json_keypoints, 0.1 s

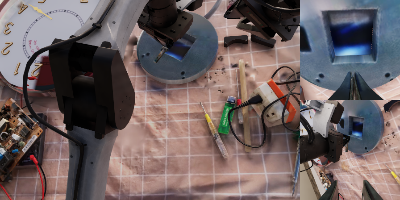R 381 -54 224, 37 56 -74, -37 -65 -67, 27. L 455 84 67, -2 4 -100, -60 -80 -2, 3. Camera 16 -12 692, 43 19 -88, 2 -98 -21
{"right": {"points": [337.2, -121.4, 312.6, 389.8, -39.0, 239.2, 372.6, -69.4, 207.9]}, "left": {"points": [457.0, 79.0, 186.8, 447.8, 74.8, 66.7, 461.9, 93.4, 67.2]}}

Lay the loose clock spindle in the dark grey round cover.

{"right": {"points": [337.1, -121.3, 312.6, 389.8, -38.7, 239.4, 372.4, -69.5, 207.6]}, "left": {"points": [465.1, 63.1, 184.9, 468.1, 69.9, 64.7, 483.6, 82.2, 67.5]}}
